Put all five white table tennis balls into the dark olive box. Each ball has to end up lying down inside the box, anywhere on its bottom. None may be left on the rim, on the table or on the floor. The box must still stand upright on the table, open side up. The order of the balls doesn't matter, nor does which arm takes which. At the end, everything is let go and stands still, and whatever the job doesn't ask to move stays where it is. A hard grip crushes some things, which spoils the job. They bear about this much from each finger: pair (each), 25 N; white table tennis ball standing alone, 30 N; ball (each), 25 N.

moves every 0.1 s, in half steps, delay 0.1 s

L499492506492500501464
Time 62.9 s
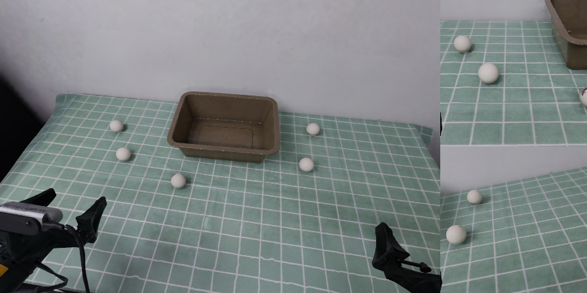C552 R583602276524531592595512471101 L434601295517534593598498482101

L499486510484498502464
L497470537468496502477
L496458561456494504500
L495470594446494506500
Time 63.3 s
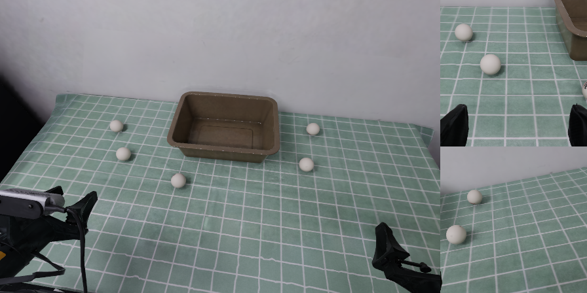C552 R583602276524531592595512471101 L434599298515546587599498484065

L494486616443494508500
L492526632441494508500
L492554641441492508500
L491586635445492508500
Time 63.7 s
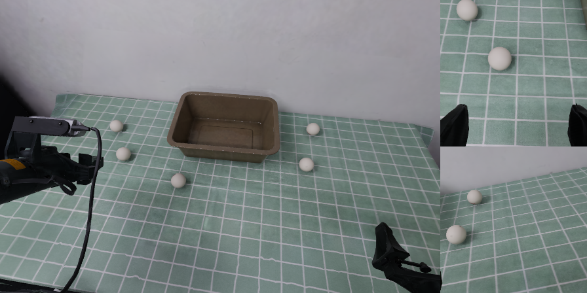C552 R583602276524531592595512471101 L432598317510573568599498488065

L492602626449492507500
L492606600456496506500
L493604582462496505500
L497580551474498504500
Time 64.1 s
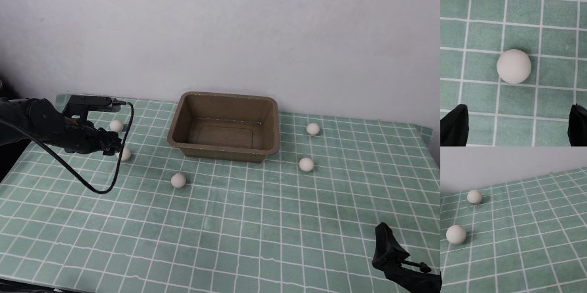C552 R583602276524531592595512471101 L430616336504590544600499492065

L497556533482498503500
L498526516492498501500
L501510508
L503502504
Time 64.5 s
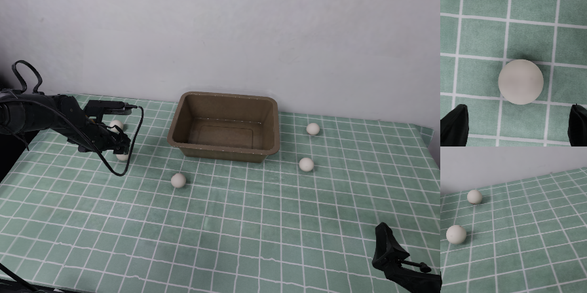C552 R583602276524531592595512471101 L430625342502594535600500493065

hold
hold
hold
hold
hold
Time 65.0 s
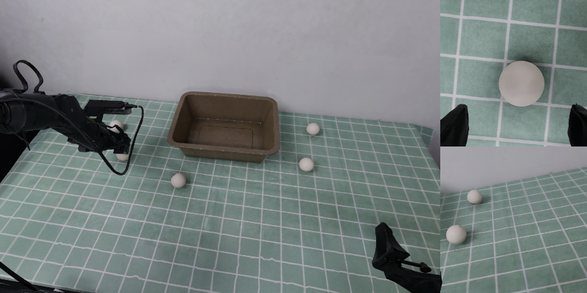C552 R583602276524531592595512471101 L430625342502594535600500494065

hold
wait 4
L503516508
L504534516
L506552525
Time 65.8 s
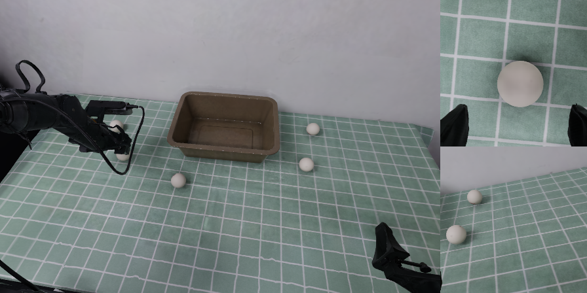C552 R583602276524531592595512471101 L430627342502594534600500493065

L505560536
L505546534
L504530526
L503512520506500499495
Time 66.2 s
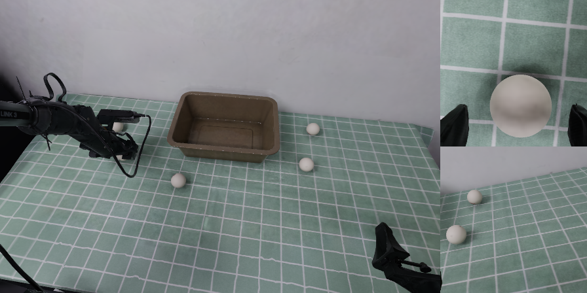C552 R583602276524531592595512471101 L430637345502595532600501493065

L502504516506500499495
L502500512506500499492
L501498510504500499492
L501496508504500499492
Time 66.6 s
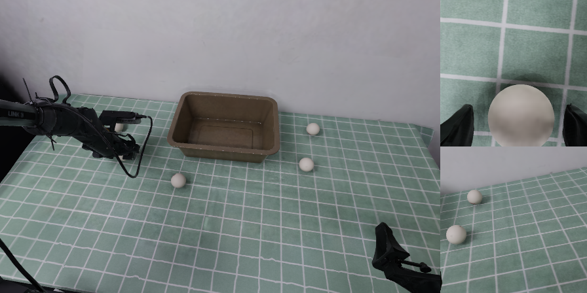C552 R583602276524531592595512471101 L430638346502595533600501493057

L501496508504500499492
L501498506504500499492
L501498506504500499492
L501498504502500500492
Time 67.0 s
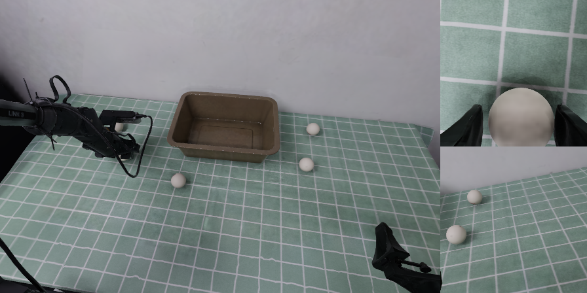C552 R583602276524531592595512471101 L430638347502594534600501493045

L500500502500500498492
L500500500500500498494
L500500500500500500495
hold
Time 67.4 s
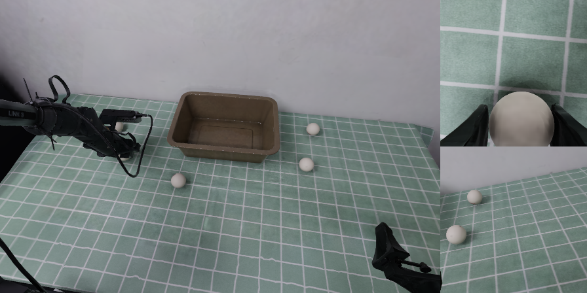C552 R583602276524531592595512471101 L431638347502594534600500493039

hold
L498500498500498500506
L498480498
L498460498
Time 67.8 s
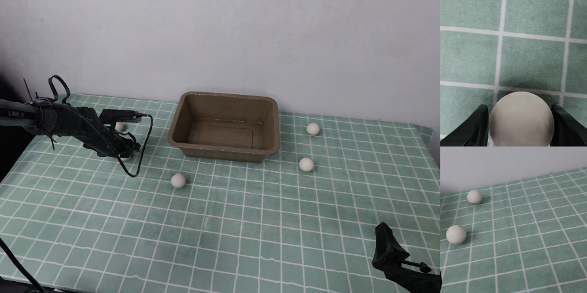C552 R583602276524531592595512471101 L431638347502594534600500493039

L510418499500502500500
L522384501502506498500
L564382507503510495500
L605394511503514495500
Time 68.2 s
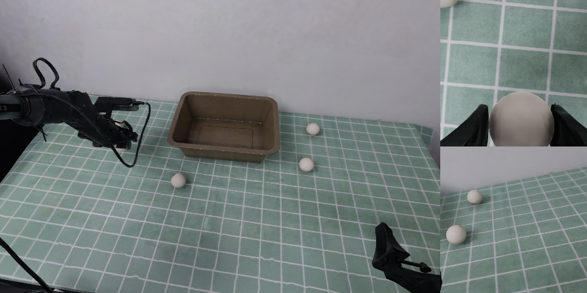C552 R583602276524531592595512471101 L433625349504593536600499492039

L639424515505516493500
L654444515505518493500
L658460518507518491500
L658474520505520491500
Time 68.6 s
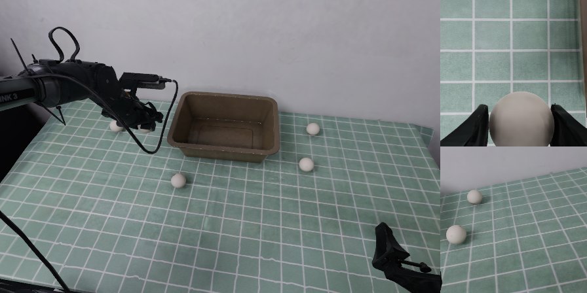C552 R583602276524531592595512471101 L456612353511591540598496482039

L657484522505520491500
L657486522505520491500
L656500529507518491500
L654512535507518493500
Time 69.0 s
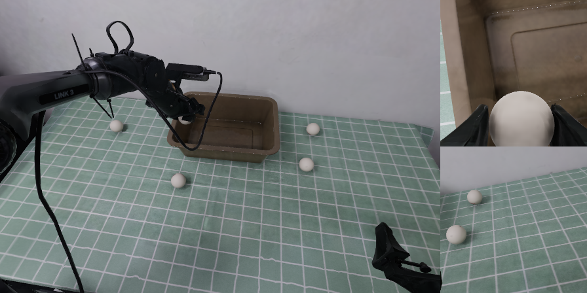C552 R583602276524531592595512471101 L483610358521588542595491470039

L640540545505516495500
L627562555505514495500
L595582555504510497500
L570590553502508498500
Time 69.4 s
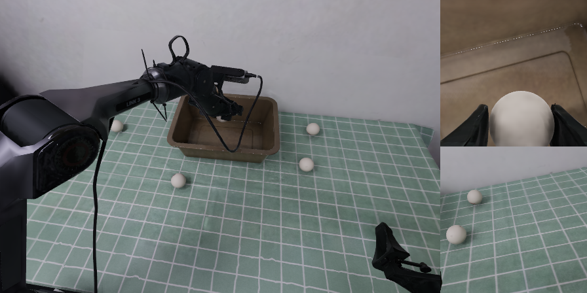C552 R583602276524531592595512471101 L506618366528586543591489461039

L545576546
L532560542
L524536529
L519518522
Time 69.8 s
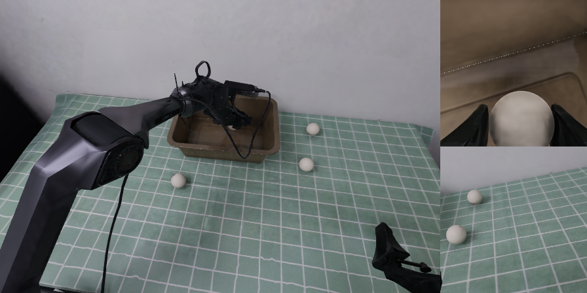C552 R583602276524531592595512471101 L513633373529586541591490459039

L512504512502500498514
L509494505502500498512
L504492501502500498507
L502492500
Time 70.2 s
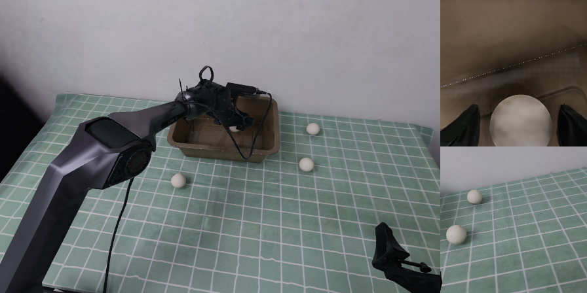C552 R583602276524531592595512471101 L515635375529586542591490459050

L502492500
L504492499
L502492500
L502494500
L502494500
L500494500
L500496500
hold
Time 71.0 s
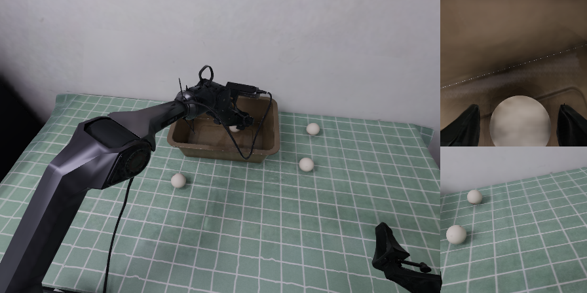C552 R583602276524531592595512471101 L515634375529585543590489459050

hold
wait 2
L495484491
L487468482
L470430458498502502500
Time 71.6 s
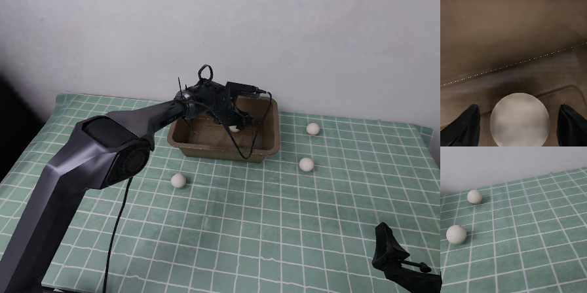C552 R583602276524531592595512471101 L514633374529586542591489459050

L457398441499504504500
L440390420495508509514
L426396403493510511514
L407432386488512516508
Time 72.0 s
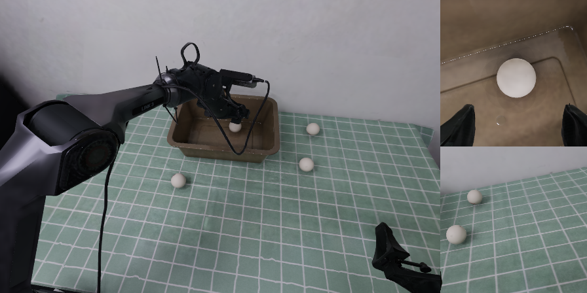C552 R583602276524531592595512471101 L508616364529586542590490457060

L396464377486512518500
L389504374487512520500
L389530372487512520500
L392552376486512518500
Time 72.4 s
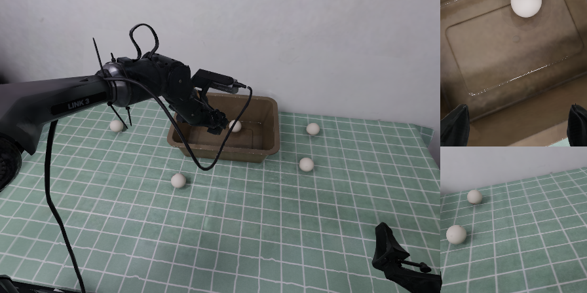C552 R583602276524531592595512471101 L492609344525591535587495451064

L395562384490512516500
L412568405494510513500
L427572424495508511500
L455560456499504506500
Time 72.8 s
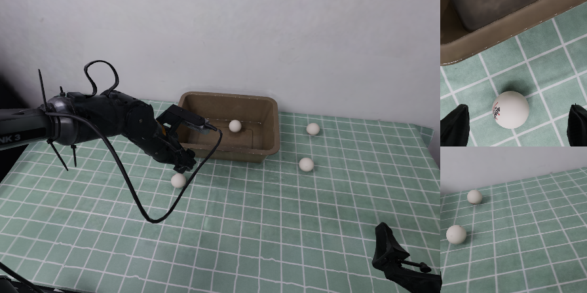C552 R583602276524531592595512471101 L476618324519594527584499446064

L477548481
L492526497
L496514503
L496510501
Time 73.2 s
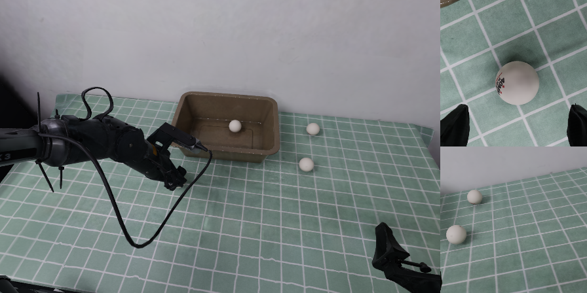C552 R583602276524531592595512471101 L472624320518594528583500445064

L496510501
L496510499
L496510499
L496510499
L496508501
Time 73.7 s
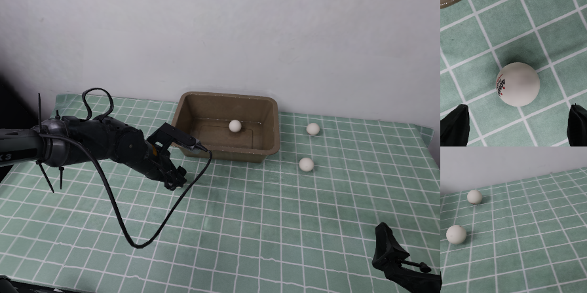C552 R583602276524531592595512471101 L472624320518594528583501445064

L498504500
hold
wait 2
L505516507
L510534515
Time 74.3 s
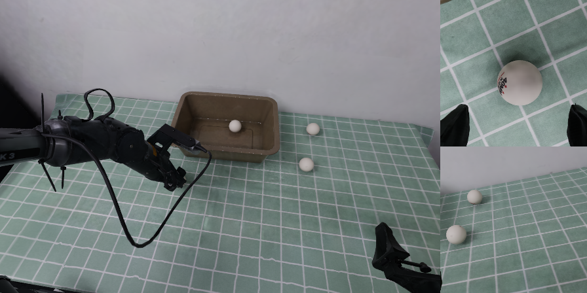C552 R583602276524531592595512471101 L471626320517595527583501445064

L513554522
L518564526
L515550522
L512532516
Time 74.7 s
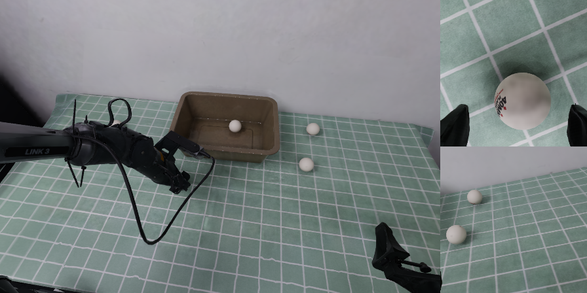C552 R583602276524531592595512471101 L473635323517595526583500445064

L510514511502502498495
L507504507502502498495
L507498505502502500492
L505496507502500500492
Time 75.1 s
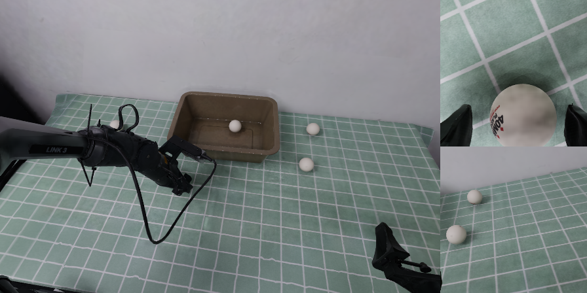C552 R583602276524531592595512471101 L473638323517595526583500444059

L505496507502500500492
L505496505502500500492
L505496503502500500492
L502498502502500500492
